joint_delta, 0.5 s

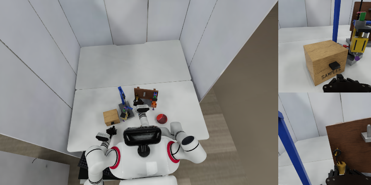R joints 41 128 -152 -57 -50 59 125, 500 3 139, 94 15 -30, 8 -97 -23, 22. L joints 33 -118 107 75 51 28 -52, 302 226 43, 84 -27 -47, -30 -95 0, 0. Camera -112 20 1326, 49 -3 -87, -10 -100 -2

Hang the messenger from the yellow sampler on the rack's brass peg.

R500502500501499498501512 L492502499498500495496500
